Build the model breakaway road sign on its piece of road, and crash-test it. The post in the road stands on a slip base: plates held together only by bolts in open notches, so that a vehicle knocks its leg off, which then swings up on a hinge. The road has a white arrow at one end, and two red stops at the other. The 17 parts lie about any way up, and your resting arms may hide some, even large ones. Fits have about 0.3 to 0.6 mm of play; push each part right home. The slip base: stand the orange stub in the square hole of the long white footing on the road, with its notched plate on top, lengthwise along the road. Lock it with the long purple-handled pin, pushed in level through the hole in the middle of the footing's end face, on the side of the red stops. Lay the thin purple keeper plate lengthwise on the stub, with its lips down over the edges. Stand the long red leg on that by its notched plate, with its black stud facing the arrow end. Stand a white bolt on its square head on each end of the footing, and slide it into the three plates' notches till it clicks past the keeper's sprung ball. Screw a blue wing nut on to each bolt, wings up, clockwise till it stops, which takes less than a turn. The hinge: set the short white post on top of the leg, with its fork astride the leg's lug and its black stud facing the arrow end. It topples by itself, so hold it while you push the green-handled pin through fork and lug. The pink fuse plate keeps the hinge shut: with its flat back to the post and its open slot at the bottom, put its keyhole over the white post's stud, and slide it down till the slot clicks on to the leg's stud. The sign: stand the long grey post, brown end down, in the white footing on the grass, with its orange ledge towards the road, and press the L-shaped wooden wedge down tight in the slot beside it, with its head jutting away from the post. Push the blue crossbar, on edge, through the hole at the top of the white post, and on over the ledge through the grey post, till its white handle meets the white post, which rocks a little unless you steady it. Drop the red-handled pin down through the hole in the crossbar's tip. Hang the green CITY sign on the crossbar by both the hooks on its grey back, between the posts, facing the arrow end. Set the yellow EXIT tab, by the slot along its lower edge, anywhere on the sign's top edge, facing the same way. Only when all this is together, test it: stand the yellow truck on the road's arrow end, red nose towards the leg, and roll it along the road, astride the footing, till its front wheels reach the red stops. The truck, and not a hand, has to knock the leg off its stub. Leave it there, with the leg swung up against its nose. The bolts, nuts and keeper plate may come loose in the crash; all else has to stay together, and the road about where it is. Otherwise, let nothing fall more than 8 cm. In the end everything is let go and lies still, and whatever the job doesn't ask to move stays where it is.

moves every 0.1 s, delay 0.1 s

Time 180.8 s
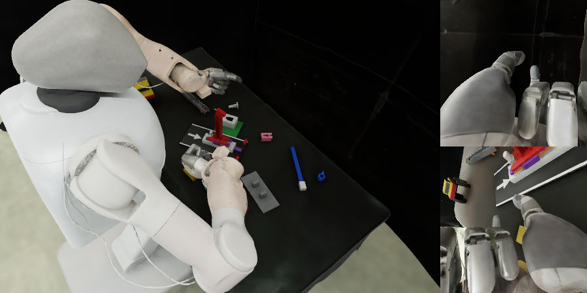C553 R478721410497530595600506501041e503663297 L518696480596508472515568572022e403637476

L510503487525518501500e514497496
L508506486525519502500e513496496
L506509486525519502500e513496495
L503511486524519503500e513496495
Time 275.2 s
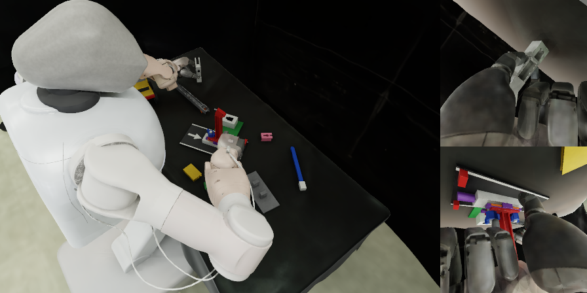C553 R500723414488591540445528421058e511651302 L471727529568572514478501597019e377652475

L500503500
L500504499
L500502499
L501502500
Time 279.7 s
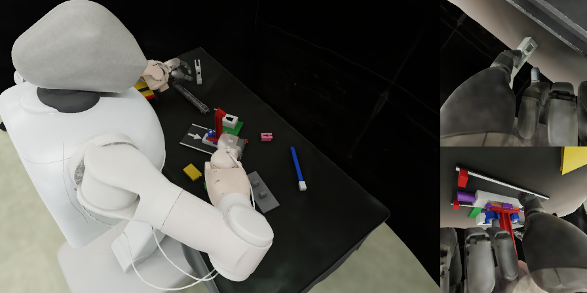C553 R500723414488591540445528421058e511651302 L462727526568572514478502598031e369649475

L511469462489508491500e478484500
L511459454488510490500e474480499
L509460455489510491500e476481498
L504472470493506494500e484487498
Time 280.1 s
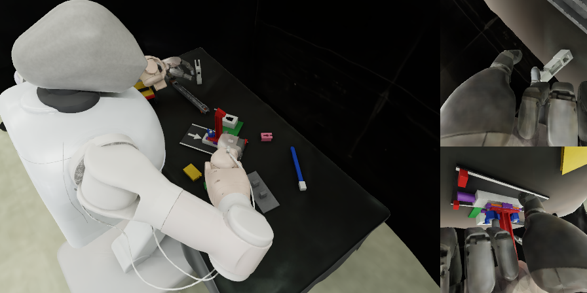C553 R500723414488591540445528421058e511651302 L467713509577563494492519598031e361643475

L501488488498502498500e494495499
L500498498
hold
hold
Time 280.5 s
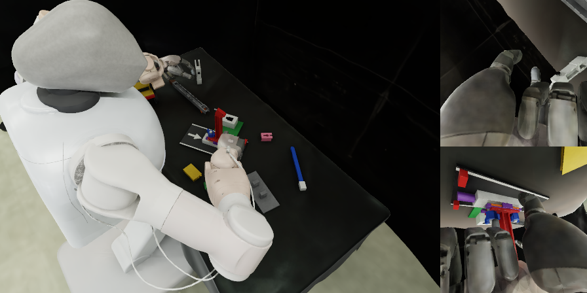C553 R500723414488591540445528421058e511651302 L468708503579560489496523597031e358640475

hold
Le500500500
L501502499498500500500e500500500
L501504497495500500500e501501500
L502506494494500500500e501502500
L502507492492500500500e502502500
L503509490490499500500e503502501
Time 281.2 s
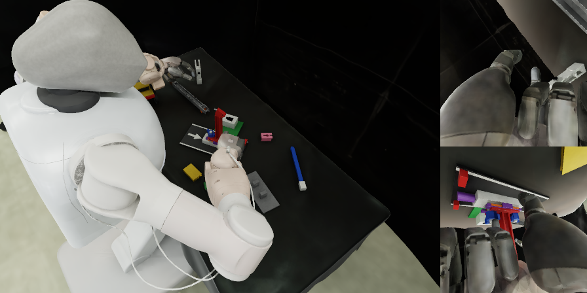C553 R500723414488591540445528421058e511651302 L468710502579559485496530595031e358641475

L504510489489499500500e504503501
L504510486486500500500e504504500
L505510485485500500500e504504500
L506510483484499499500e505505501
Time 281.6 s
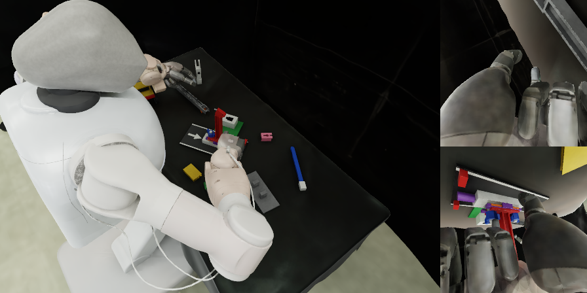C553 R500723414488591540445528421058e511651302 L470715497579556475495548588031e360642475

L508509480482499499500e506505500
L509508478481499498500e506506500
L510506476479499497500e506506500
L511503475478499497500e507506500
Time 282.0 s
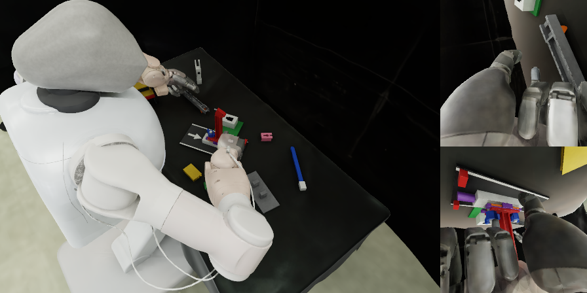C553 R500723414488591540445528421058e511651302 L473719488581545462495570571031e362645475

L513499475478499496500e507506500
L514497475477498495500e507507500
L515493476476498494500e507507500
L516489477475497492500e508507499
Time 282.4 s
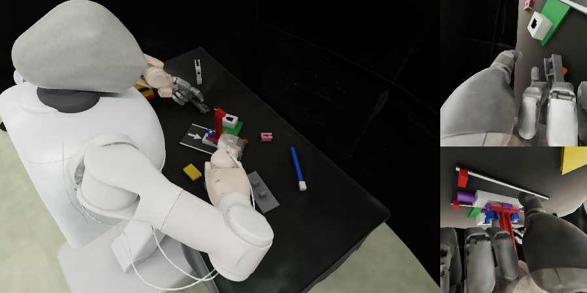C553 R500723414488591540445528421058e511651302 L479718477584524452499590543032e365647475

L518486479474496491500e508508499
L518483482474496491500e509508499
L519480485474496490500e508508499
L519477490474494489500e508509498
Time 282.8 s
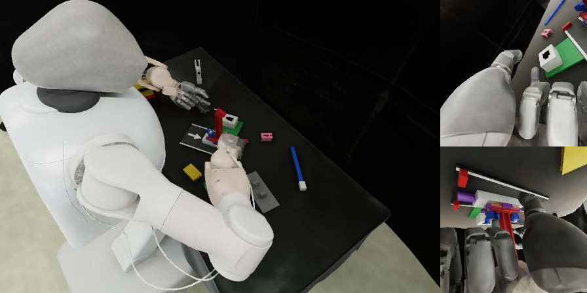C553 R500723414488591540445528421058e511651302 L486711468588493453510599505032e369651475

L518475495474493489500e508508498
L517474500474492488500e509508498
L516474505475491487500e509508498
L515475510475490487500e509509497
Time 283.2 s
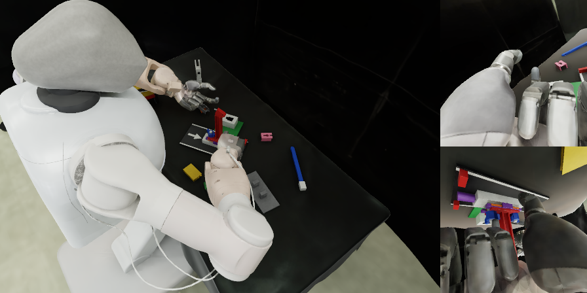C553 R500723414488591540445528421058e511651302 L494700467588462473529590468032e372654474

L513477515475489487500e509509497
L510479520476488488500e508508497
L508482525476486488500e508508497
L505486528476485488500e508508496
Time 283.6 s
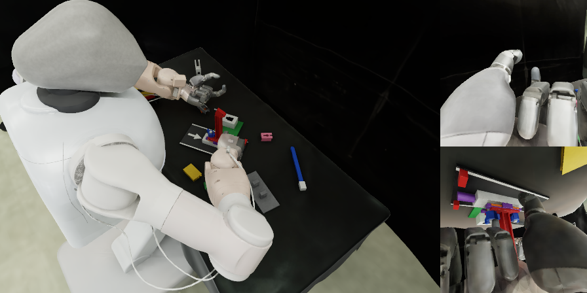C553 R500723414488591540445528421058e511651302 L499691475581441507553566446032e376658473

L502490530477485489500e508508496
L499494532478484489500e508508496
L496499533479483490500e508508496
L493504533480482491500e508507496
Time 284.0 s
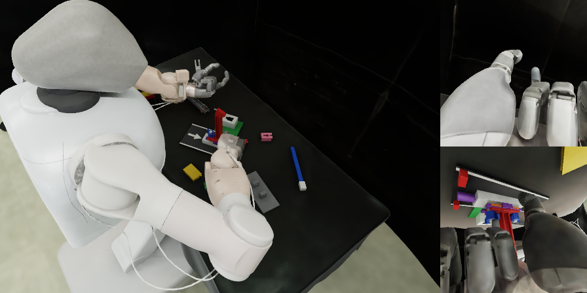C553 R500723414488591540445528421058e511651302 L500687488563438546575535444032e379661471

L491508532481482492500e508507496
L489512529481483493500e507507496
L486516527482483494500e506507496
L485519525483483495500e506507496
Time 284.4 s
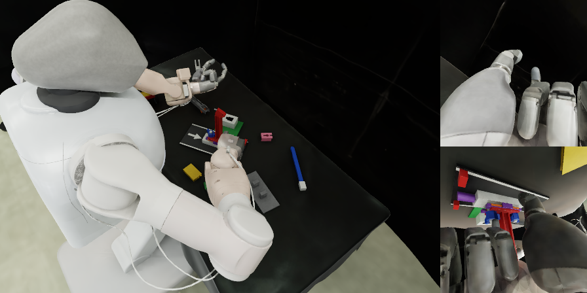C553 R500723414488591540445528421058e511651302 L495691502540450577591511460032e383664469

L484521522483483496500e506506496
L483522518484484497500e505505496
L482523515486484498500e505505496
L482523512487485499500e505505496
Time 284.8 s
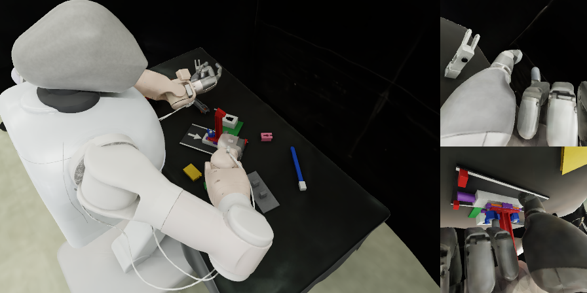C553 R500723414488591540445528421058e511651302 L488700511516470594599498483032e385667468

L483523509487487499500e504505496
L484522507488488499500e504504497
L485520504490488500500e505504497
L487518502492490500500e504503497
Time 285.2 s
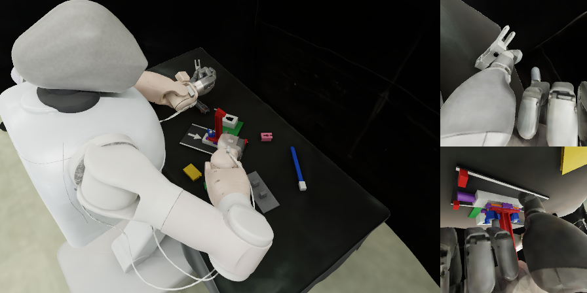C553 R500723414488591540445528421058e511651302 L480710515496488599600496504032e387669466

L488516501492491500500e503503498
L490513501493493500500e502502498
L492511500495495500500e501502499
L494508500497496500500e501501499
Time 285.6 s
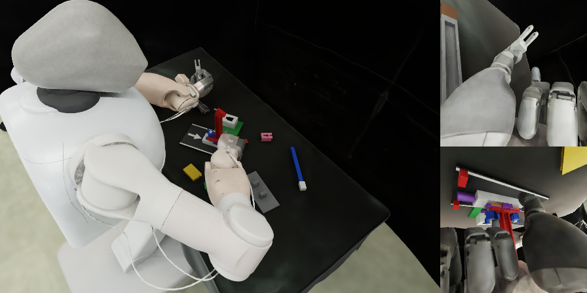C553 R500723414488591540445528421058e511651302 L476716516484499599599497516032e388670465

L497504499498497500500e501501499
Le500500500
hold
hold
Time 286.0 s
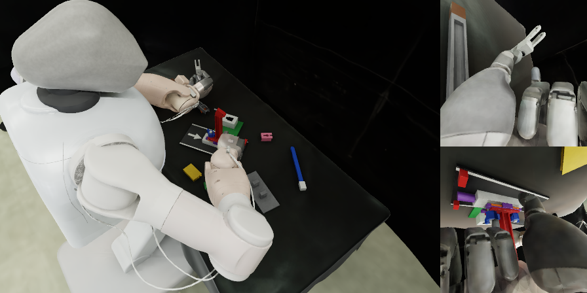C553 R500723414488591540445528421058e511651302 L475718515481501598598497519032e389670465

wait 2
L498501506
L497503512
L497503514
L498503512
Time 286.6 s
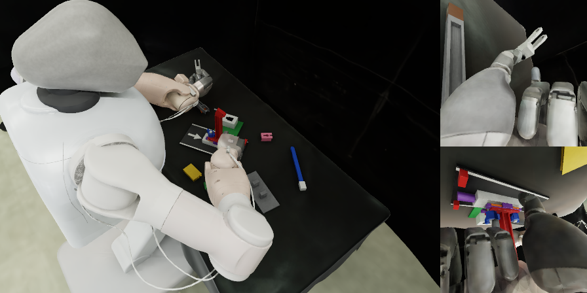C553 R500723414488591540445528421058e511651302 L474718519481501598598497519032e388670465

L498503512e496510492
L498504511e495512490
L497506510
L499502506
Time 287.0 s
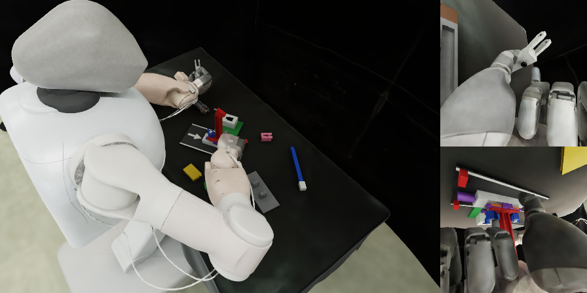C553 R500723414488591540445528421058e511651302 L473720524481501598598497519032e387673462

L499501506
L499502507e498509492
L499501507e497511490
L498504505
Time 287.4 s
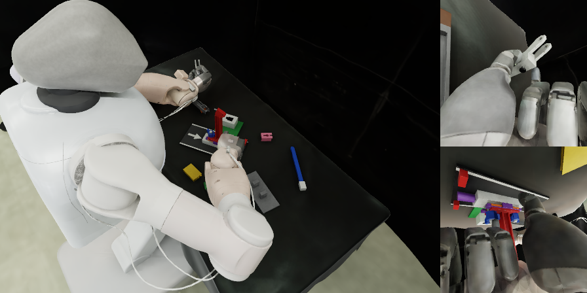C553 R500723414488591540445528421058e511651302 L473720527481501598598497519032e387675461

L499502506
L500501503
L500500501500500501482e499506494
L500500500500500501482e498506494
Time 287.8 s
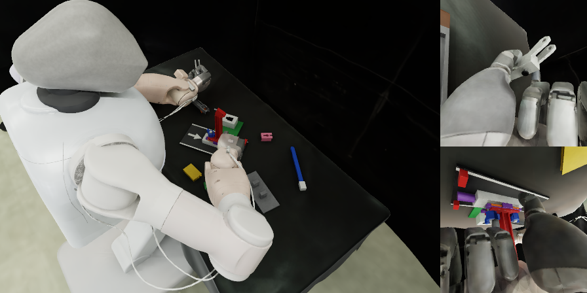C553 R500723414488591540445528421058e511651302 L472721529481501598598498519028e387676460

L500502499500500500495
hold
hold
hold
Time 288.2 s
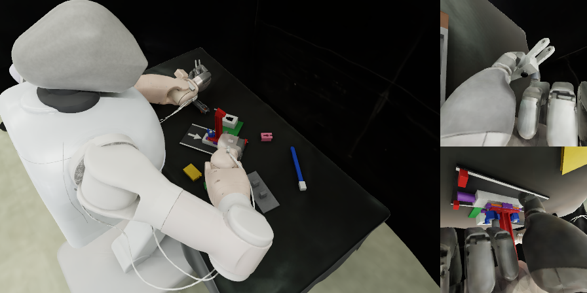C553 R500723414488591540445528421058e511651302 L472720529480500598598497520019e387677459

L500501500499500500490
L500501500499501500490
L500499500500501500490
L500497499
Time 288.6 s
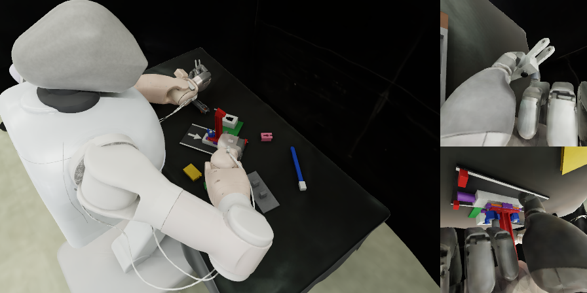C553 R500723414488591540445528421058e511651302 L472720529481501598598498519019e386677459

L500492500
L499486501e495501500
L499483502e494500500
L500489501
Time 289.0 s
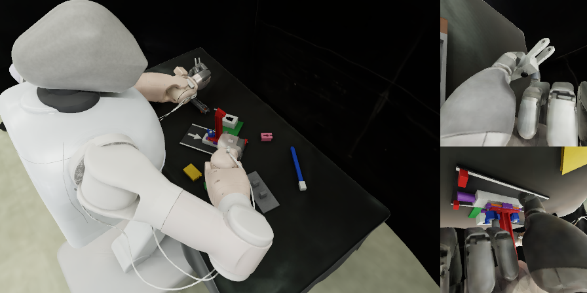C553 R500723414488591540445528421058e511651302 L472717528481501598598498519019e385677459

L500493501
L500497501
L500498501
L500497501
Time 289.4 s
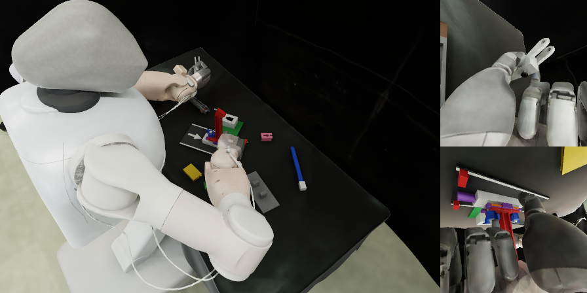C553 R500723414488591540445528421058e511651302 L472716528481501598598498519019e384677459

L501497501
L500498501
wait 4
R498501498501501502500e498501497
R493503491503505505500e494504490
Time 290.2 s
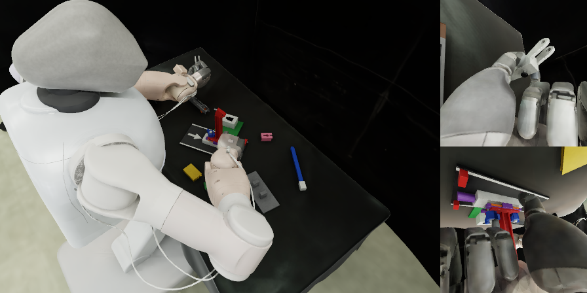C553 R500723414488591541445528422058e510651301 L472715528481501598598498519019e384677459

R488505482504510510500e489506481
R486506472504514513500e485506473
R485506465504518515500e482503468
R486507459503521516500e480499467
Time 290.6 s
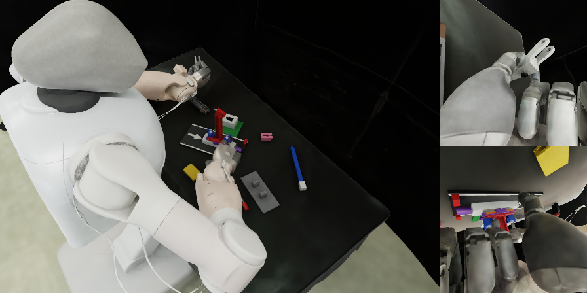C553 R495724405482585549428522434058e505653292 L472715528481501598598498519019e384677459

R488505455502522515500e480493467
R490503454501521514500e482488471
R491503456499519512500e485485475
R493501462498516510500e488484481
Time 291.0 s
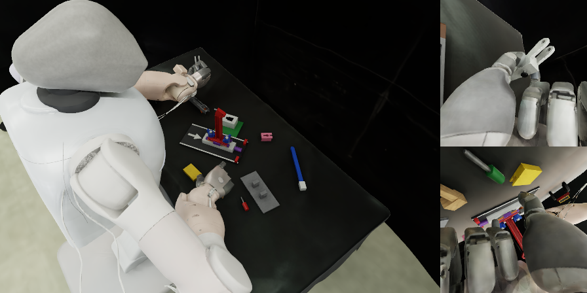C553 R490726386480580557408506461058e498650280 L472715528481501598598498519019e384677459

R494500471498512507500e492486487
R497500483499507504500e496492494
R499500494500503502500e499497498
hold
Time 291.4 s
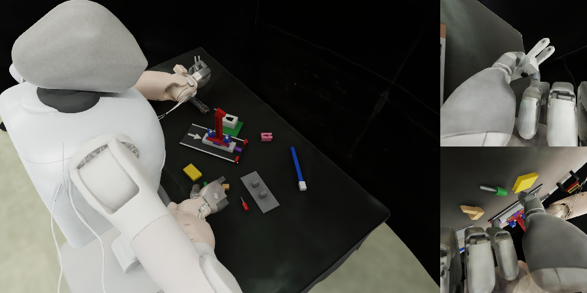C553 R488726376482579559403496475058e494645274 L472715528481501598598498519019e384677459

hold
hold
hold
R499505504500500500470
R498509507500500500470
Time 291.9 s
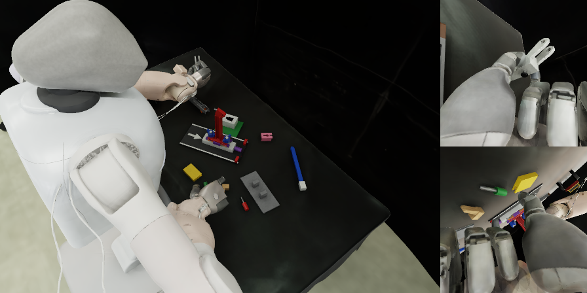C553 R488726376482579559403496475050e494645275 L472715528481501598598498519019e384677459

R497511508500500500490
R497511508
R497510508
R497510507
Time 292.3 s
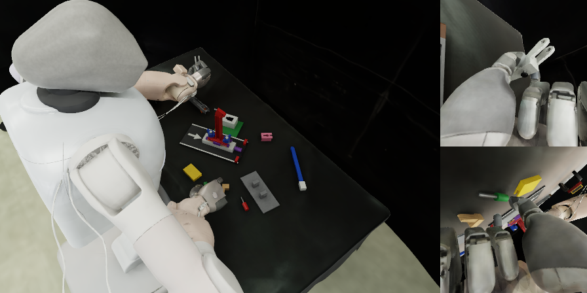C553 R487730380482579559403496476028e495651277 L472715528481501598598498519019e384677459

R497509507
R498506504
R498506503
R498507505
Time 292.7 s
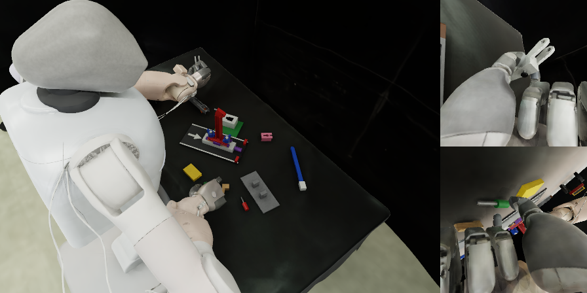C553 R486734382482579559403496475028e493656278 L472715528481501598598498519019e384677459

R498506505
R498505504
R499505503
R499504502
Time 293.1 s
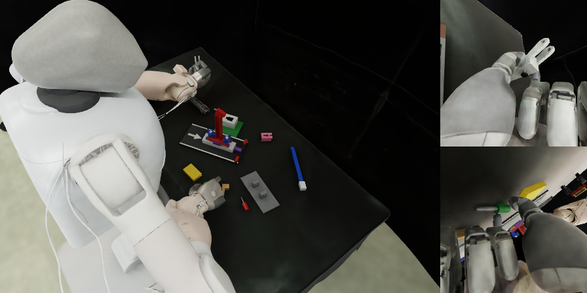C553 R486736384482579559403496476028e492659279 L472715528481501598598498519019e384677459

R499501501500500499481
R500500500500500499481e496502498
R499501499500500500495
hold
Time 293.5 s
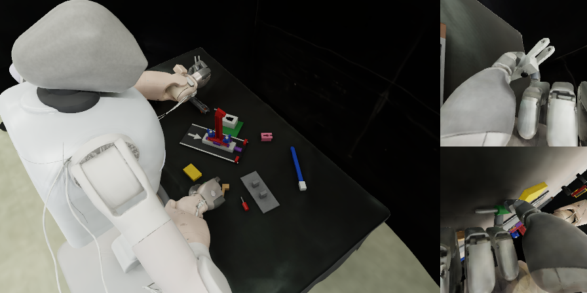C553 R486736384483579559403497476011e490661278 L472715528481501598598498519019e384677459

hold
hold
R500500500500500500491
R500500500500500500491
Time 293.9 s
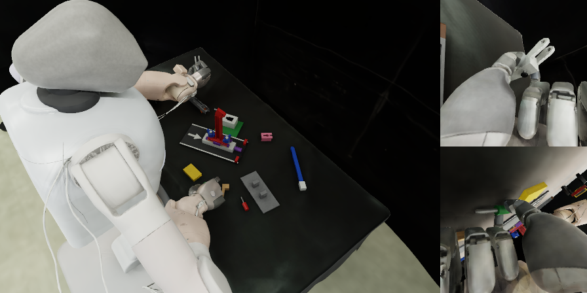C553 R485736384483579559403497476011e490661278 L472715528481501598598498519019e384677459

R500498500500500500491
R500497500
R500492500
R500487500
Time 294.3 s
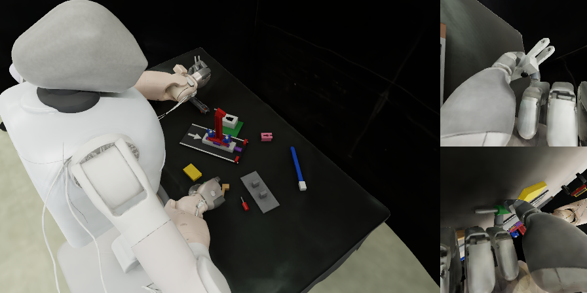C553 R486735384483579559403497476011e490660278 L472715528481501598598498519019e384677459

R500486500
R499491499
R499497499
hold
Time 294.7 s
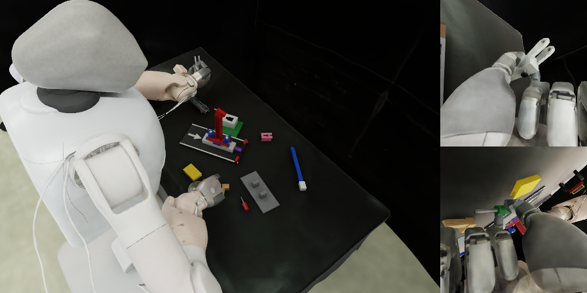C553 R486731384483579559403497476011e487659275 L472715528481501598598498519019e384677459

hold
hold
L504497499501501500490e501500500
L513487497503505499490e501499501
L526473492506512498490e500497503
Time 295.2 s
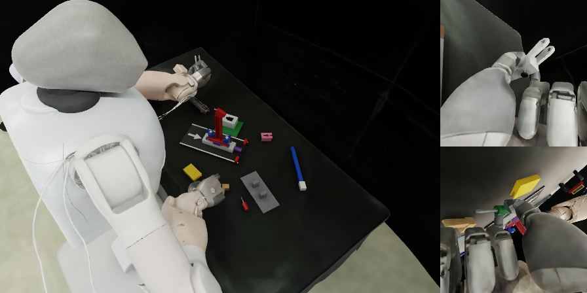C553 R486731384483579559403497476011e487659275 L474714528483499599599497517019e384677460

L536460487510517497490e499496504
L543449480514521497490e500495505
L548440471517524498490e500494506
L548433461520526498490e500493506
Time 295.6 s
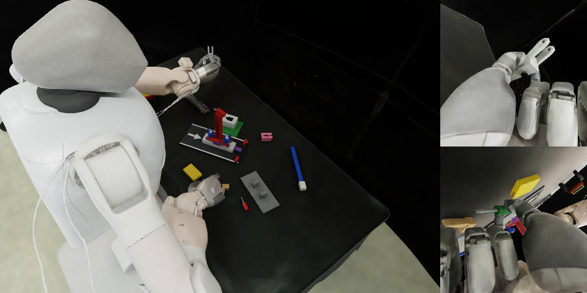C553 R486731384483579559403497476011e487659275 L490695521511482598599493488019e384675461

L544429450522528499490e499493507
L539429441525528501490e498492507
L531433434528527503490e499491507
L523439429531526504490e498491508
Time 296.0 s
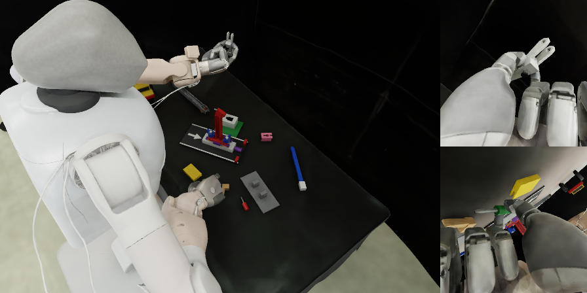C553 R486731384483579559403497476011e487659275 L509664497548451572585506447019e384672464

L514448430532522506490e498491507
L506457433532518507490e498491507
L500466439532515507490e498491507
L495475447531511507490e498491506
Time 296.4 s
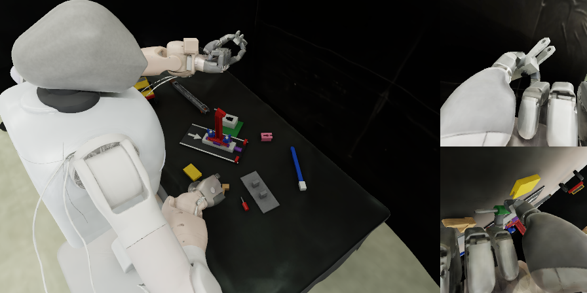C553 R486731384483579559403497476011e487659275 L514643467570433523562543435019e383668467

L492481456530507507490e498492506
L492485465528504506490e498492505
L491488474524502505490e499493505
L491491482520500504490e498494504
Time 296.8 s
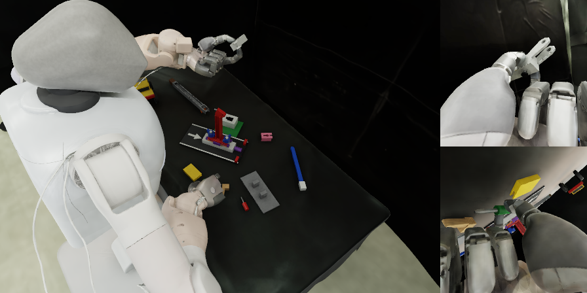C553 R486731384483579559403497476011e487659275 L511635449578438486551574456019e382664469

L493493488517499503490e499495503
L495495493512498502490e499497502
L496497496506499501490e499498501
L499499499e500499500
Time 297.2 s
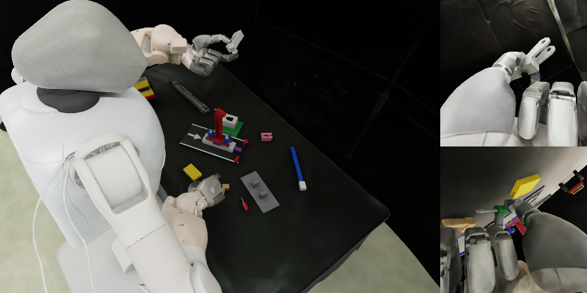C553 R486731384483579559403497476011e487659275 L508632444580446475548584474019e382662471

hold
hold
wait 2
L500501500501499500490e500500500
L500503501502499500490e500501499
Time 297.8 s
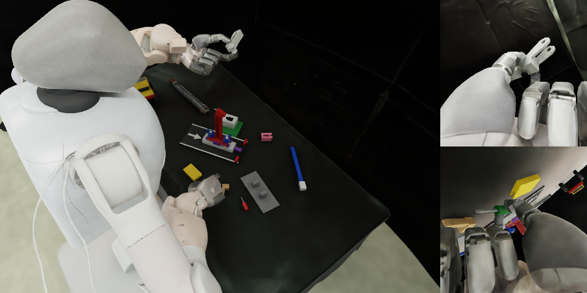C553 R486731384483579559403497476011e487659275 L508632444580446474548584475019e382662471

L501506501504499500490e499502499
L501509502506498500490e499502499
L501512502507497501490e499503498
L502515502509496501490e499505497
